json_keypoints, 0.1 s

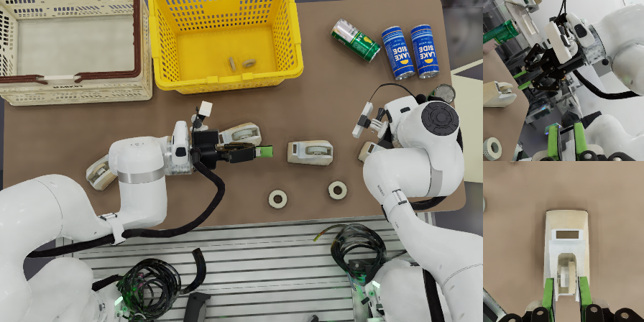R 332 -371 101, 0 1 -100, 88 -47 -1, 24. L 335 -63 216, -1 -100 0, -35 0 94, 13. Camera 112 1 1420, 17 0 -99, -6 -100 -1
{"right": {"points": [332.3, -372.0, 220.8, 312.3, -360.8, 100.9, 351.4, -381.7, 100.7]}, "left": {"points": [335.4, 57.2, 215.7, 328.8, -62.8, 231.2, 340.3, -62.8, 199.9]}}

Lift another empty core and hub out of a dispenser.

{"right": {"points": [329.7, -392.7, 219.8, 310.5, -381.8, 99.9, 347.9, -404.1, 99.8]}, "left": {"points": [337.2, 49.2, 216.7, 335.9, -70.8, 233.4, 338.5, -70.8, 200.0]}}
